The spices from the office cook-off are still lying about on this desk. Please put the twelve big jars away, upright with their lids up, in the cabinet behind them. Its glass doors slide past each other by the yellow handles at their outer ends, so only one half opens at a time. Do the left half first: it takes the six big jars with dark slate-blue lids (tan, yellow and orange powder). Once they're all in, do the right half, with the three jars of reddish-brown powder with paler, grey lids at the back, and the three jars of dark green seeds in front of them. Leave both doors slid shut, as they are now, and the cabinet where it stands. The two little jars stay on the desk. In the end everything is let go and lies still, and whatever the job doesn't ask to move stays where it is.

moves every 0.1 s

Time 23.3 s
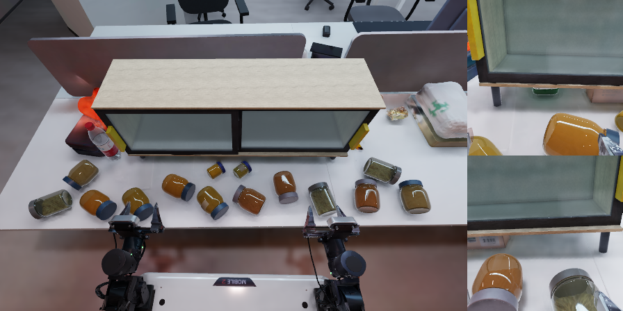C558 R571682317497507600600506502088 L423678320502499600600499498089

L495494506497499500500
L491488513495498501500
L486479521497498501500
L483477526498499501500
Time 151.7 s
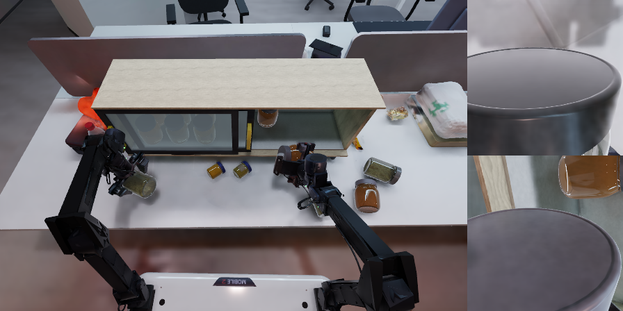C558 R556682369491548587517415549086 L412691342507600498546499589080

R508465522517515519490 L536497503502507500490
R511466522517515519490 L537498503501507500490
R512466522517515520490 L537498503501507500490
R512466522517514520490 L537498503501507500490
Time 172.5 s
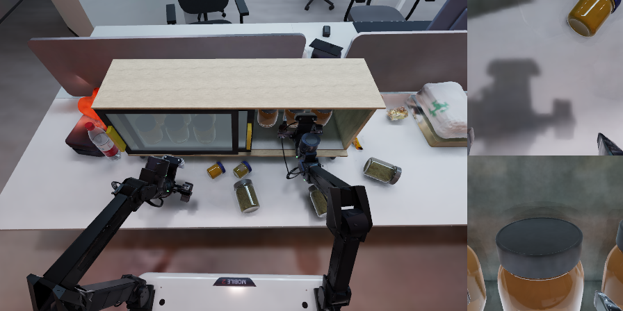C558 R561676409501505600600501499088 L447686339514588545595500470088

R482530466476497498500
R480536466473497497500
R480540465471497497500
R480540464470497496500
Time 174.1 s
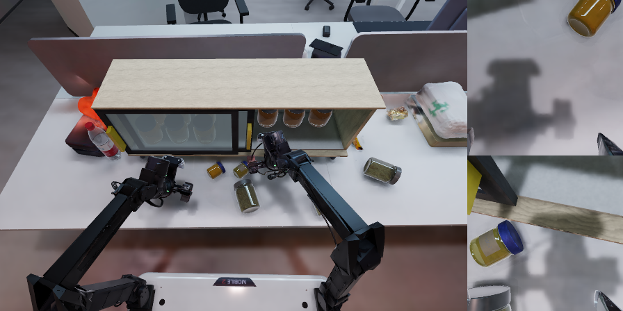C558 R526685360485586548598505521088 L447686339514588545595500470088

R484529453469496493500
R485528455469496493500
R493526464476497493500
R496524467478498493500
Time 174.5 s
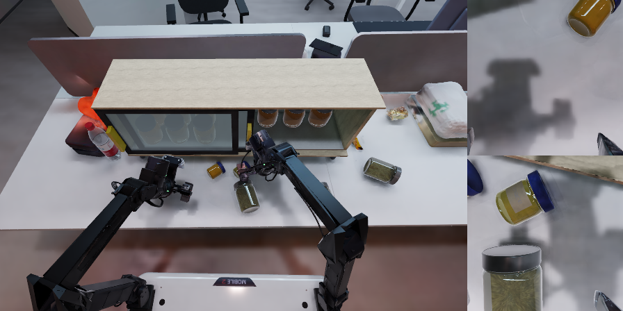C558 R519688352484595528597509524088 L447686339514588545595500470088

R495521470479498493500
R494521469479497494500
R498520471480497494500
R504517477485499494500
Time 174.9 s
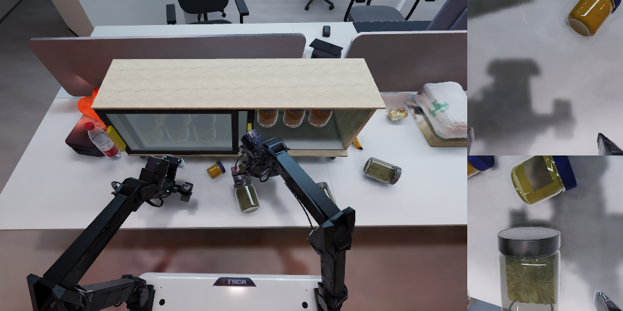C558 R514690347485598514596511526088 L447686339514588545595500470088

R504517478486499493500
R503516478486499493500
R502517477485498494500
R503517477485498494500
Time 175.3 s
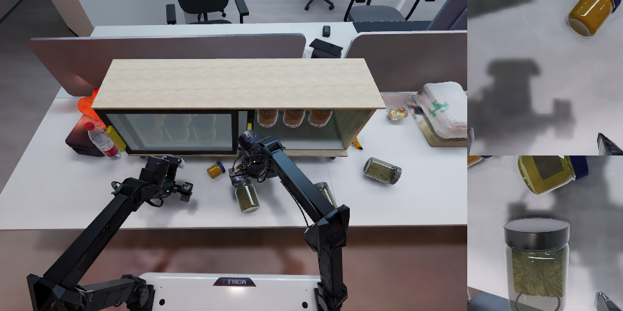C558 R512690345485599508596512526088 L447686339514588545595500470088

R503516478486498493500
R503516477486498493500
R505515479487499494500
R508514482489499494500
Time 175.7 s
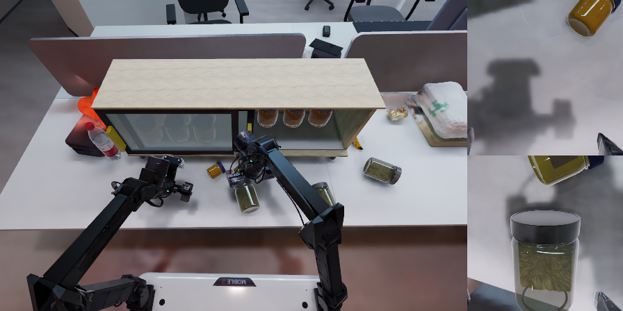C558 R510691343486599503596513527088 L447686339514588545595500470088

R509513484490500494500
R509513484490499494500
R509513484490499494500
R509514484490499494500
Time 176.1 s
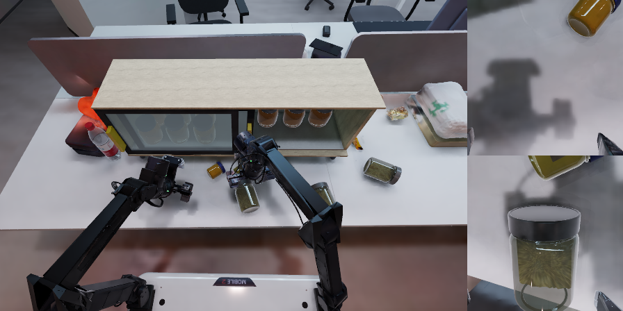C558 R510692342487599501596513526088 L447686339514588545595500470088

R508510487493500495500
R505505492496500497500
R503503496497500498500
R502502498
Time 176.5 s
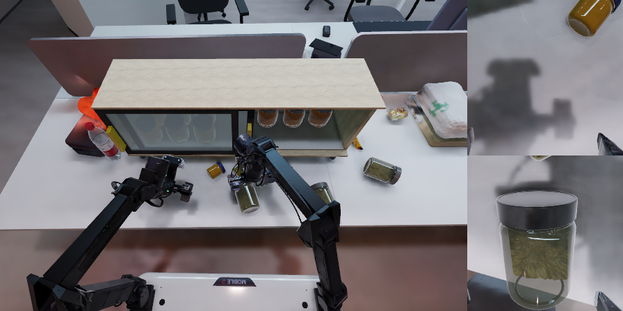C558 R512694339491599495596510526088 L447686339514588545595500470088

hold
hold
hold
R498514501498500498500
R497529502496500497500
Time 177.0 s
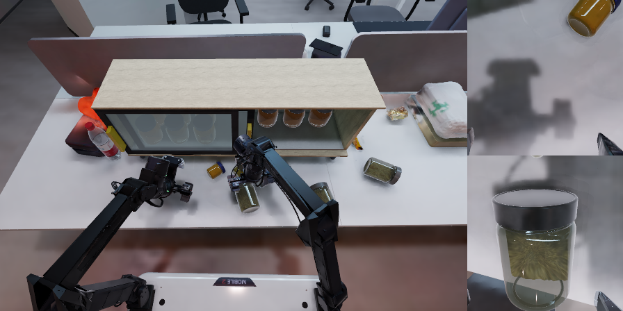C558 R512695339492599493596510526088 L447686339514588545595500470088

R496538500497500497500
R496537498
R496531499
R496528501
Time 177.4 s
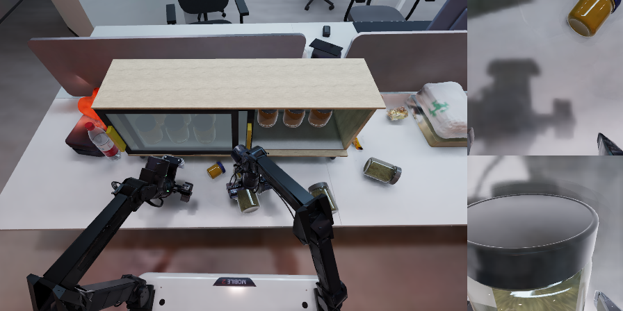C558 R511711338494599489596508526088 L447686339514588545595500470088

R497522501
R497518501
R498512501501500500470
R499507501500500500470
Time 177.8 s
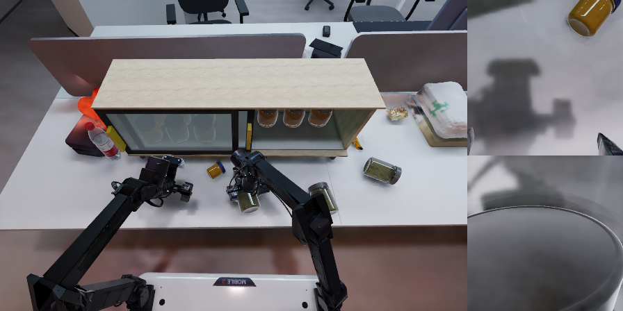C558 R510716338494599490596509526079 L447686339514588545595500470088

R500502500500500500479
R500501501500500500479
R500493500500500500479
R500485500
R505466507507500502490
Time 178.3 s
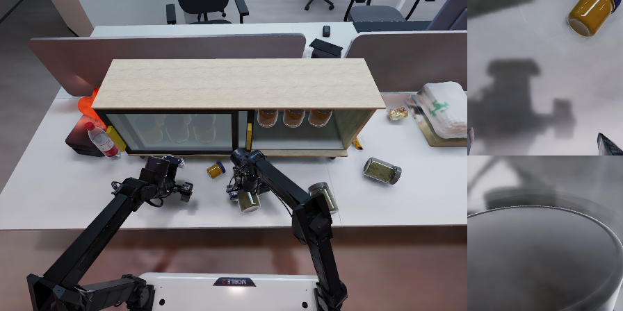C558 R510715338494599490596508525079 L447686339514588545595500470088

R510450514515500504490
R515449520521500506490
R516459523523500506490
R515470524523500506490
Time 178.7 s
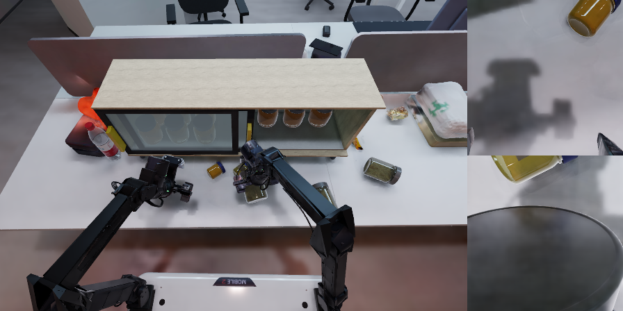C558 R516699343489599513596508527079 L447686339514588545595500470088

R513471526524500507490
R512469528525500507490
R512468530526500507490
R512468530527500507490
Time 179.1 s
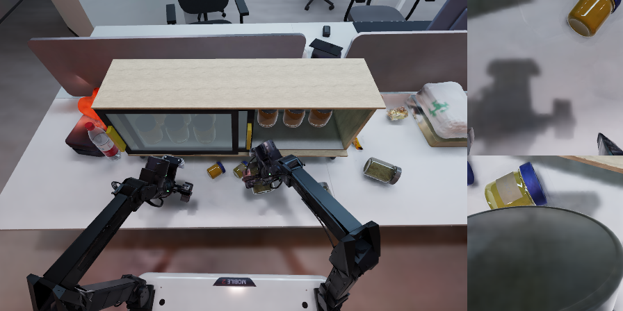C558 R523692350482591537596507528079 L447686339514588545595500470088

R512467531527500507490
R511465532528500508490
R510463533529500508490
R509462534529499508490
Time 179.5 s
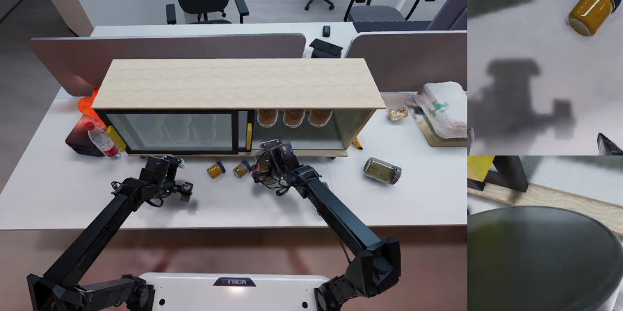C558 R529685358477577559595506530079 L447686339514588545595500470088

R508461535530499508490
R507460535530500508490
R507459535530500508490
R506459536531499508490
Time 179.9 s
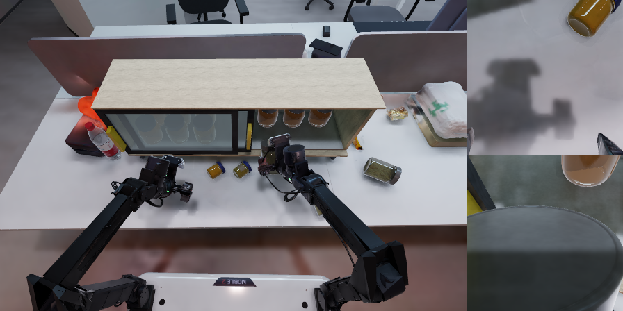C558 R533680368473557577595504531079 L447686339514588545595500470088

R507459537532499508490
R506464537531499508490
R505470536530499508490
R504476538529500507490
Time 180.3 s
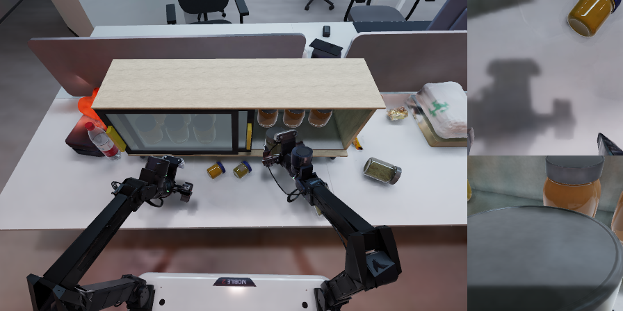C558 R536678378470536588595503531079 L447686339514588545595500470088

R503478540529500507490
R501474527523499506490
R497471523518499504490
R493468524516499504490
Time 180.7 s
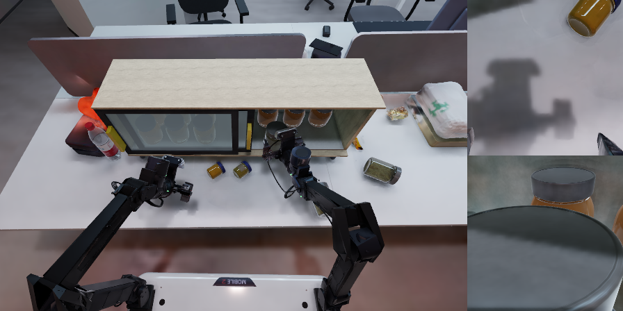C558 R537681390469520593595502532079 L447686339514588545595500470088

R493474523514499503490
R495476516512499503490
R495474514512499503490
R495473513511500502490
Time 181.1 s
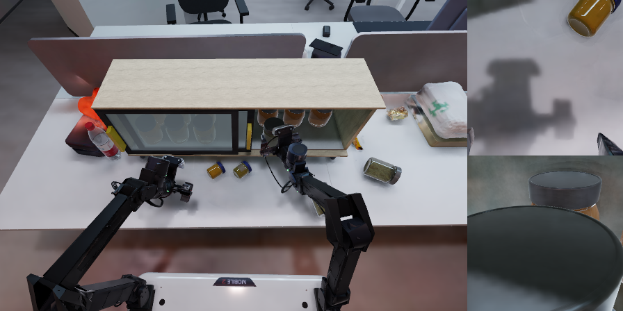C558 R535683396468517593595501532079 L447686339514588545595500470088

R496474512510500502490
R496475511510500502490
R496476511510500502490
R496477510509500502490
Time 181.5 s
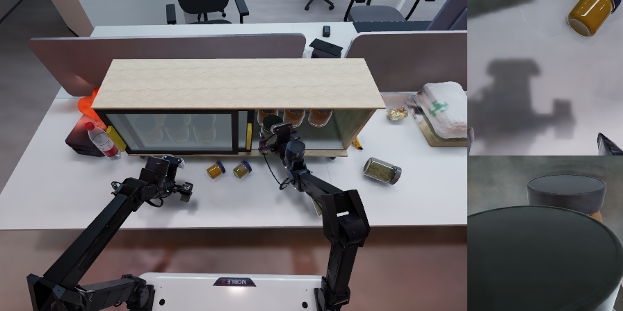C558 R534683399468516593595501532079 L447686339514588545595500470088

R496478509509500502490
R497478508508500502490
R498478505508500502490
R499479504508500502490
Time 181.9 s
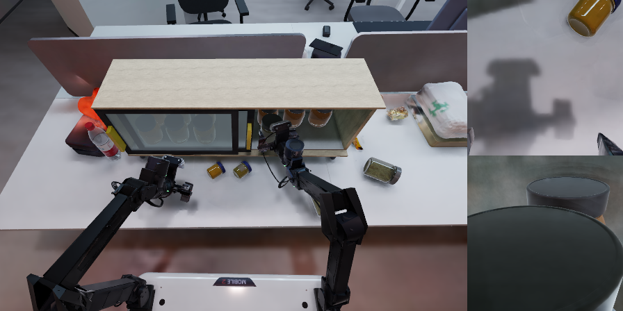C558 R534683400468515593595501532079 L447686339514588545595500470088

R499478503508500502490
R499478503508500502490
R499478503508500502490
R499478503508500502490
R499479502507500502490
R499482502506500501490
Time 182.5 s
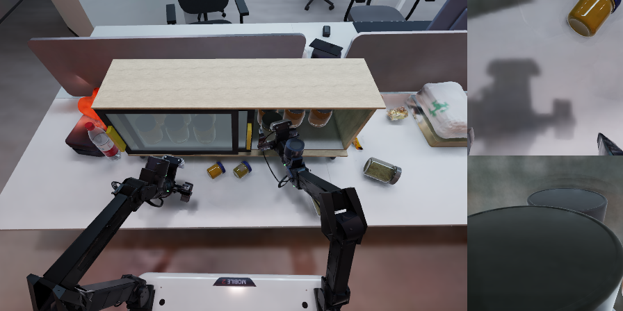C558 R534681401468512594595501532079 L447686339514588545595500470088

R499488501504500501490
R499492500
R500495499
R500497500
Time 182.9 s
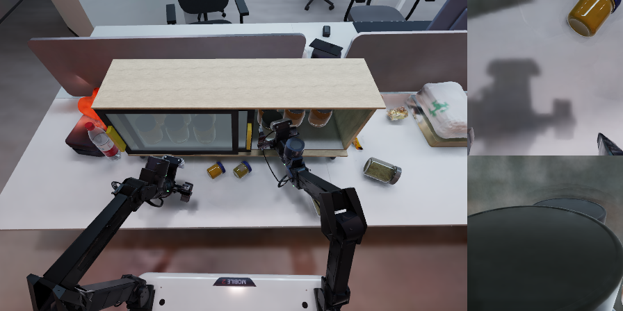C558 R533679401468509594595501533079 L447686339514588545595500470088

R500498500
R500498500
R500498500
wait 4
R500507501
R500514501
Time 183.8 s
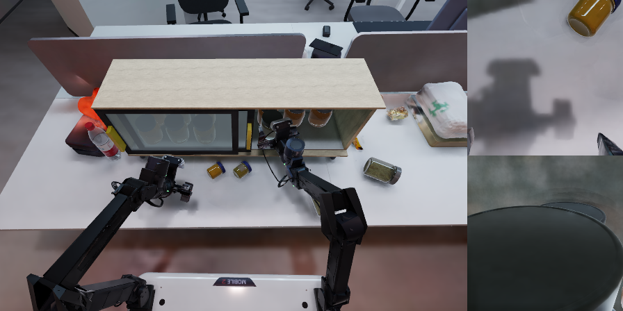C558 R533678401467507594595500533079 L447686339514588545595500470088

R500517501499500500504
R500522500
R500519500498500499514
R500515500498500499509
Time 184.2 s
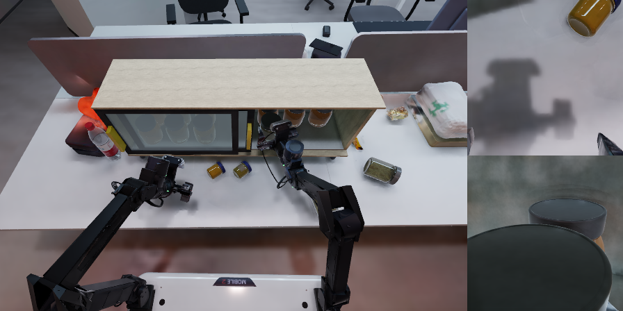C558 R533678402468503595595500532085 L447686339514588545595500470088

R502514496497500499506
R504525491492500498500
R507528482491500498500
R510527476492500498500
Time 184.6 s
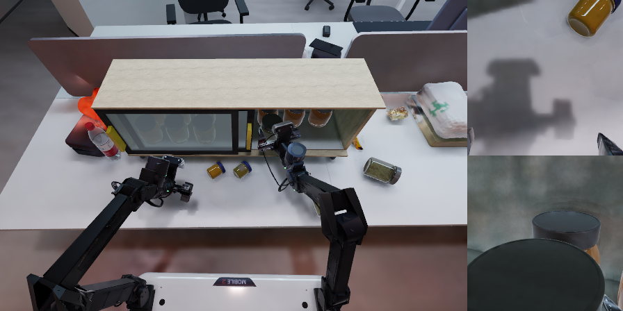C558 R534676398468500595595500532088 L447686339514588545595500470088

R513526470491500497500
R514525466489500497500
R518527466484501495500
R521532467478502493500
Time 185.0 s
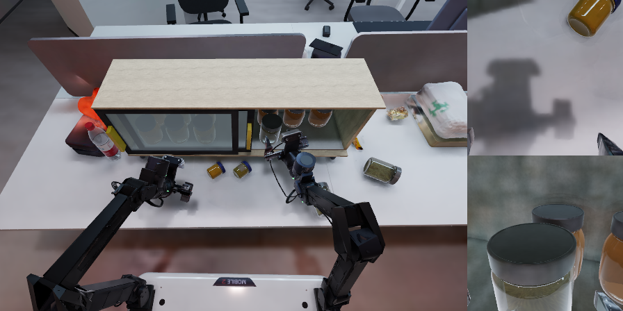C558 R540674386469505595595500531088 L447686339514588545595500470088

R523539469472502491500
R523544469469502491500
R523547468467502491500
R523547467467502491500
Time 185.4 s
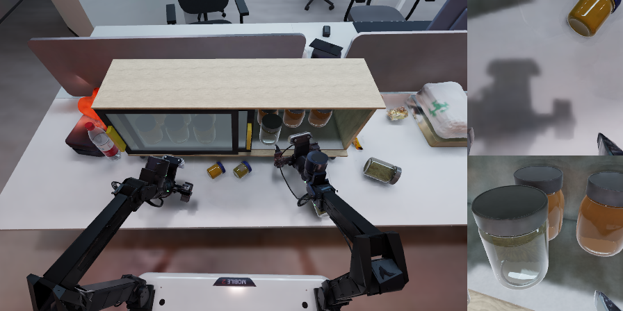C558 R549677376474531592596499527088 L447686339514588545595500470088

R523545466467502490500
R524542465467502491500
R525541464467502491500
R525541461467502491500
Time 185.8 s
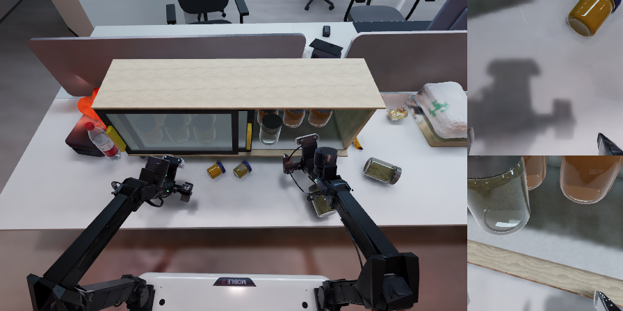C558 R557681368481557580597498524088 L447686339514588545595500470088

R525539459467503491500
R525537457467503491500
R525536456468502492500
R525535455468502492500
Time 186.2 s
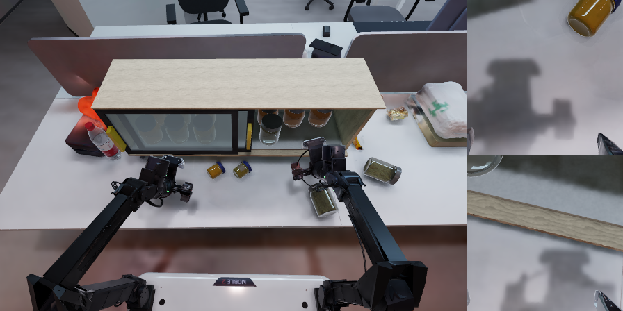C558 R565684359490575565598495521088 L447686339514588545595500470088

R525534454467502492500
R524533453466502492500
R523531453467502493500
R520528455470502495500
